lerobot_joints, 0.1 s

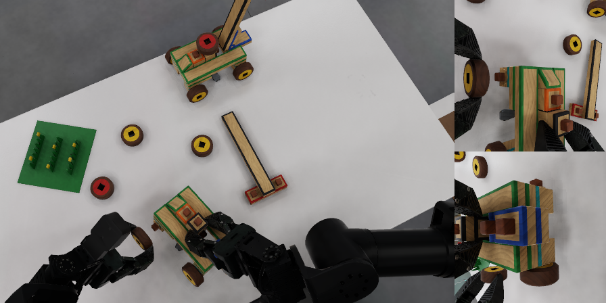R joints -19 -43 55 -132 97 -26 60, 367 -11 107, 62 35 -70, -27 94 23, 31. L joints -16 39 -32 -123 -10 60 -62, 400 106 69, 17 -52 -84, -96 -29 -2, 51. Camera 221 -8 1004, 28 -13 -95, -43 -90 0
{"right_j1.pos": -19.1, "right_j2.pos": -43.3, "right_j3.pos": 55.5, "right_j4.pos": -132.1, "right_j5.pos": 97.2, "right_j6.pos": -25.8, "right_j7.pos": 60.4, "right_grip.pos": 33, "left_j1.pos": -15.7, "left_j2.pos": 39.5, "left_j3.pos": -32.3, "left_j4.pos": -123.5, "left_j5.pos": -10.1, "left_j6.pos": 60.1, "left_j7.pos": -61.7, "left_grip.pos": 54}

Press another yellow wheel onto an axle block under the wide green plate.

{"right_j1.pos": -19.1, "right_j2.pos": -43.3, "right_j3.pos": 55.5, "right_j4.pos": -132.1, "right_j5.pos": 97.2, "right_j6.pos": -25.8, "right_j7.pos": 60.4, "right_grip.pos": 0, "left_j1.pos": -15.9, "left_j2.pos": 38.9, "left_j3.pos": -32.7, "left_j4.pos": -122.9, "left_j5.pos": -10.3, "left_j6.pos": 59.8, "left_j7.pos": -61.0, "left_grip.pos": 11}
